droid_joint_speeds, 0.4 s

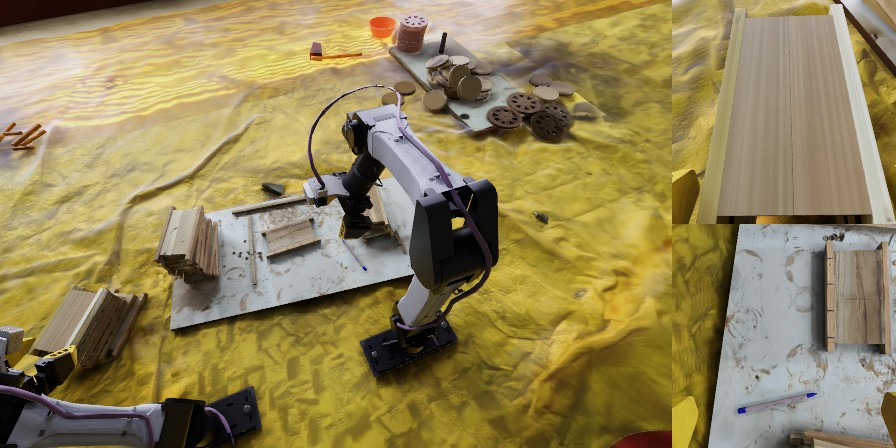R joints -2 89 80 -82 -30 -92, 266 -157 180, 0 50 -87, 100 0 0, 94. L joints 69 115 78 -69 54 106, 240 478 92, 70 -44 -56, -51 -86 4, 93. Camera -114 -28 740, 53 -18 -83, -36 -93 -3

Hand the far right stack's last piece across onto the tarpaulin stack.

[0.00, 0.00, 0.00, 0.00, 0.00, 0.00, 0.00, 0.12, -0.04, 0.35, -0.54, -0.04, 0.20, 0.00]
